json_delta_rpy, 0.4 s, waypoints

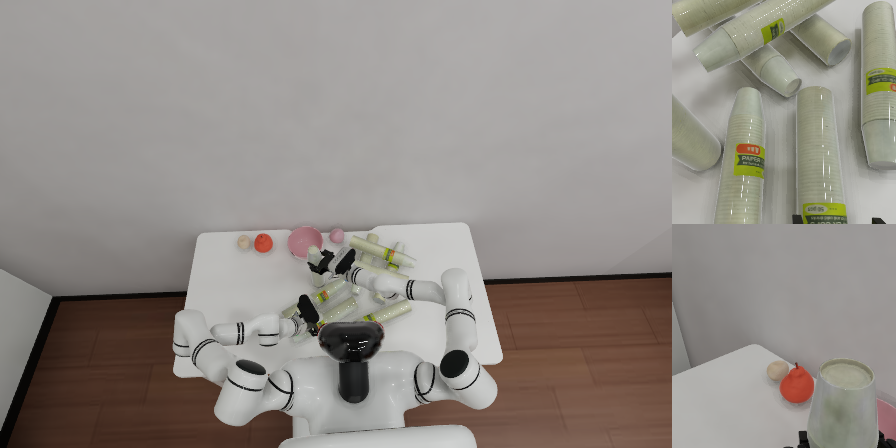R 469 96 209, 56 68 -47, 77 -63 0, 50. L 274 104 93, 32 -36 -87, -88 -47 -13, 59. Camera -124 31 1406, 52 -1 -85, -5 -100 -2

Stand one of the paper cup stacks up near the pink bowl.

{"right": {"rotation": {"roll": 0.0, "pitch": 0.0, "yaw": -0.5}, "grip": 1.00}, "left": {"position": {"x": 1.2, "y": -2.1, "z": -5.6}, "rotation": {"roll": 0.0, "pitch": 0.2, "yaw": -0.1}, "grip": 1.00}}
